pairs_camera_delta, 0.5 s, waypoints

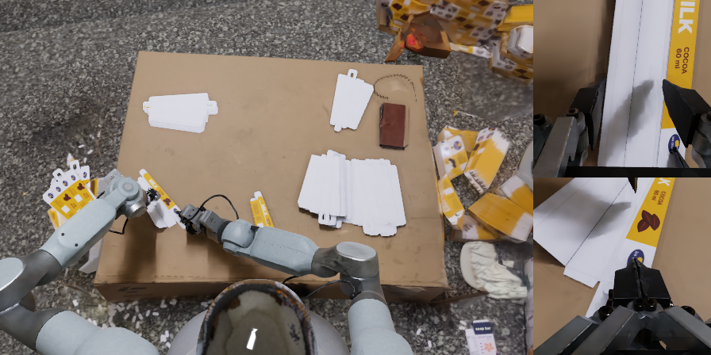R -294 115 1425, -73 -19 66, 50 -81 32, 0. L -380 87 1422, -2 14 99, 76 -64 10, 46. Camera 1389, 1 -35 -94

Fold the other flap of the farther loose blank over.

R: position x=+5 y=+7 z=+6 rotation rx=-0.6 ry=+0.9 rz=-0.5 | L: position x=+41 y=-34 z=+15 rotation rx=+0.2 ry=-0.2 rz=-0.1 grip=-1
